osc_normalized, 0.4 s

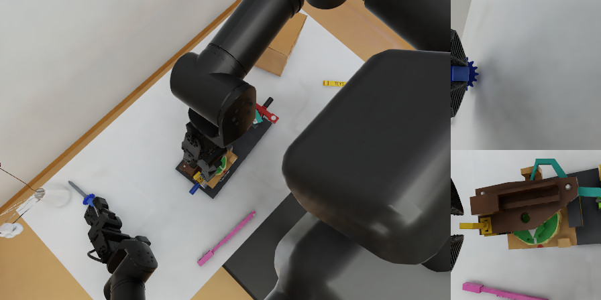R 264 93 269, -2 26 -97, -100 -2 1, 22. L 461 397 30, 78 3 -62, -18 96 -19, 16. Camera 140 119 1049, 14 -14 -98, -70 -71 0

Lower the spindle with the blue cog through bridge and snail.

[0.000, 0.000, 0.000, 0.000, 0.000, 0.000, 0.51, -0.004, -0.007, 0.000, 0.000, 0.000, 0.000, 0.98]
